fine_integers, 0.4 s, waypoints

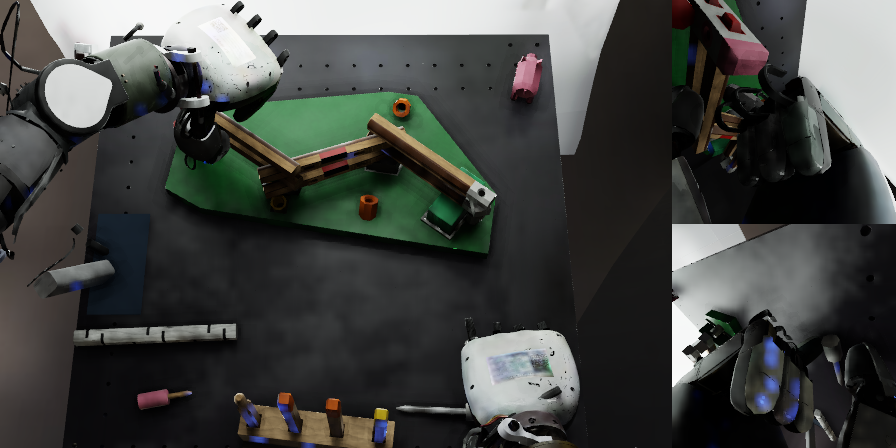R 294 -140 11, 6 57 -82, -99 11 0, 22, tips 41 94 65, 43 47 71, 23 74 2, 36 73 -13, 47 71 -29. L 574 85 80, -23 -25 -94, 81 -58 -4, 17, tips 35 -93 75, 32 -48 77, 25 -73 17, 41 -70 5, 56 -67 -8. Camera 153 -24 854, 38 1 -93, -4 -100 -3
29420,-13975,1144,-17497,19627,5614,2210,4057,9444,6544,4252,4669,7070,2264,7407,181,3590,7298,-1295,4734,7085,-2891,57448,8545,7958,26432,13773,-4879,1711,3471,-9305,7503,3223,-4765,7688,2548,-7313,1681,4079,-6984,483,5634,-6666,-764

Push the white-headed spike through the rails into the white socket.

29519,-14017,663,-17372,19812,5701,709,4076,9083,6436,4234,5008,6931,2267,7408,185,3587,7297,-1298,4729,7084,-2896,57334,8545,7959,26434,13772,-4914,2460,3471,-9350,7516,3223,-4765,7688,2548,-7313,1681,4078,-6984,481,5636,-6667,-761
